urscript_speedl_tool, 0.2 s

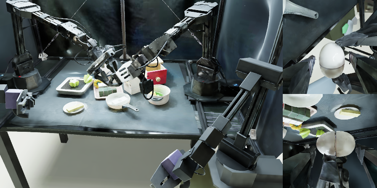R -106 416 803, -60 71 38, -54 0 -84, 57. L -112 422 814, 63 72 -30, 66 -69 -29, 49. Camera 598, 0 51 86, 100 0 0

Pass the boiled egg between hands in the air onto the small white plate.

speedl(in_tool([0.000, 0.000, 0.000, 0.00, 0.00, 0.00]), a=5) # right
rq_move(27) # right
speedl(in_tool([0.001, 0.000, -0.002, 0.02, 0.00, -0.02]), a=5) # left
rq_move(74) # left
